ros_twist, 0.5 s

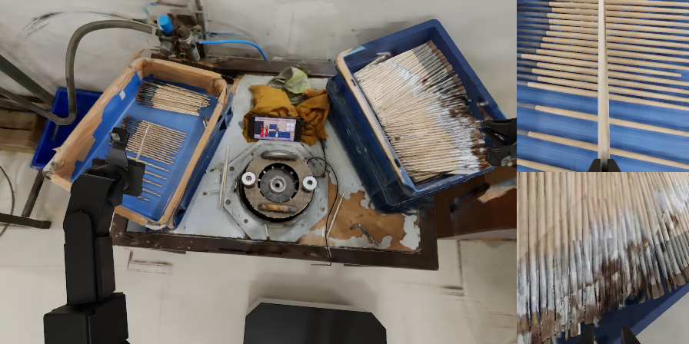R 762 -165 324, 60 35 -72, 67 27 69, 14. L 654 582 199, 56 4 -83, -10 -99 -11, 3. Base. Camera 457 281 886, 29 1 -96, 8 -100 1

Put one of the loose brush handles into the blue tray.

right_twist: {linear: {x: 0.000, y: 0.000, z: 0.000}, angular: {x: 0.00, y: 0.00, z: 0.00}}
right_gripper: {position: 0.014}
left_twist: {linear: {x: 0.009, y: 0.006, z: -0.061}, angular: {x: 0.00, y: 0.01, z: 0.00}}
left_gripper: {position: 0.000}
cmd_vel: {linear: {x: 0.000, y: 0.000}, angular: {z: 0.000}}
